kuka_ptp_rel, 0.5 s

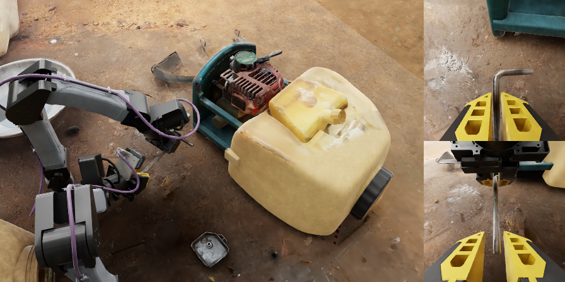R joints 72 95 35 16 40 32, 212 102 68, 78 33 -53, 38 -92 0, 25. L joints -18 93 57 -36 -15 -37, 335 149 73, 37 17 -92, 38 -93 -2, 10. Camera 97 -489 986, 31 51 -80, 86 -52 0

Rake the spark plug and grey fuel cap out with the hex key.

R: PTP_REL {A1 -0.18, A2 0.02, A3 0.07, A4 -0.28, A5 0.02, A6 -0.38}
R: GRIP(0.0)
L: PTP_REL {A1 0.00, A2 -0.05, A3 0.00, A4 -0.04, A5 0.05, A6 -0.04}
L: GRIP(0.0)
